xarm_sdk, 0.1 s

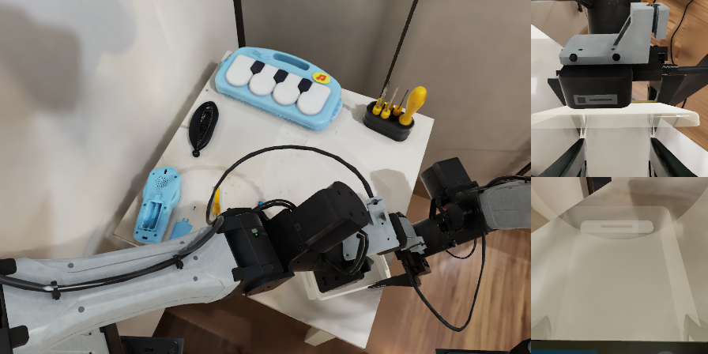R 176 -101 20, -27 82 -50, 95 30 -1, 83. L 166 -68 128, 20 -66 -72, -96 -29 0, 38. Camera 7 58 709, 43 3 -90, 4 -100 -2
right.set_servo_cartesian([175.9, -101.0, 20.2, -178.8, -60.1, 106.7])
right.set_gripper_position(719)
left.set_servo_cartesian([166.2, -68.0, 127.6, 180.0, -43.8, -73.3])
left.set_gripper_position(329)

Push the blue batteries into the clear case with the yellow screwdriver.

right.set_servo_cartesian([176.1, -100.9, 20.1, -179.0, -60.0, 106.9])
right.set_gripper_position(660)
left.set_servo_cartesian([165.9, -64.5, 126.4, 180.0, -43.5, -73.3])
left.set_gripper_position(325)
